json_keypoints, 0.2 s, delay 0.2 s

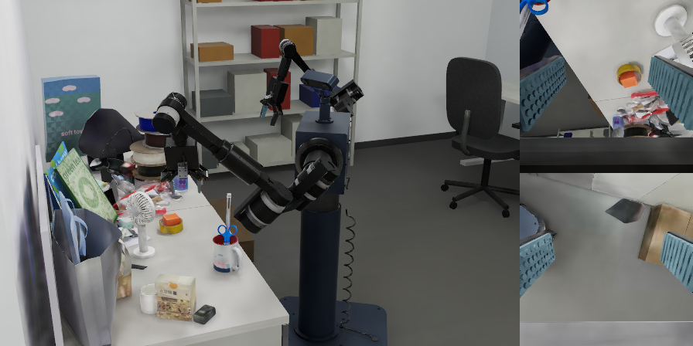R 351 -487 204, 29 1 -96, 64 -75 19, 84. L 423 523 251, 10 -45 -89, 97 25 -2, 70. Base. Head 50 37. Camera -106 2112 911, 17 -92 -34, -98 -19 0
{"right": {"points": [316.8, -488.0, 318.9, 318.1, -448.0, 194.3, 384.8, -525.9, 213.7]}, "left": {"points": [411.0, 576.7, 358.0, 466.5, 534.3, 250.5, 378.9, 511.8, 252.1]}, "base": [0.0, 0.0, 0.000], "head": [0.879, 0.654]}

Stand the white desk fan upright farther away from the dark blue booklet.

{"right": {"points": [316.7, -488.1, 319.0, 318.1, -448.1, 194.4, 384.8, -526.0, 213.9]}, "left": {"points": [496.5, 548.3, 364.7, 557.8, 551.5, 251.5, 491.6, 485.8, 252.2]}, "base": [0.0, 0.0, -0.002], "head": [0.877, 0.655]}
